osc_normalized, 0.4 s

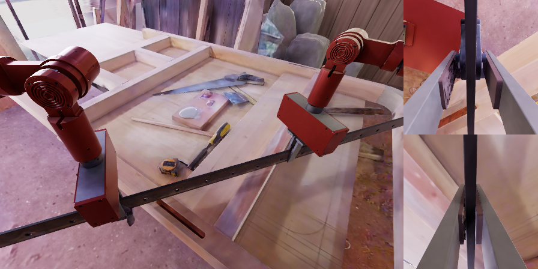R 480 -262 99, -1 2 -100, -94 -34 0, 5. L 319 187 107, 0 1 -100, 94 34 0, 25. Base. Camera 108 -2 532, 73 0 -68, 0 -100 0

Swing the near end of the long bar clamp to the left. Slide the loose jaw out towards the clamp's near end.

[0.047, 0.017, 0.004, 0.003, 0.000, -0.020, 1.00, 0.050, 0.124, 0.009, 0.000, 0.000, -0.021, 1.00, 0.000, 0.000, 0.000]
